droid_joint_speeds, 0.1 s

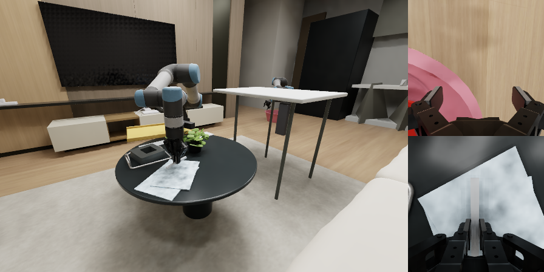R joints -215 -31 47 -106 -90 -146, 761 -1225 493, -1 0 -100, 94 35 0, 9. L joints -50 -16 73 -166 -67 -137, -689 1307 242, -50 -2 -87, -87 -1 50, 85. Camera 1373 -1480 838, -79 51 -34, 55 84 0

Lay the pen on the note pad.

[0.00, 0.00, 0.01, -0.01, 0.00, 0.00, 1.00, 0.00, 0.00, 0.00, 0.00, 0.00, 0.00, 0.00]
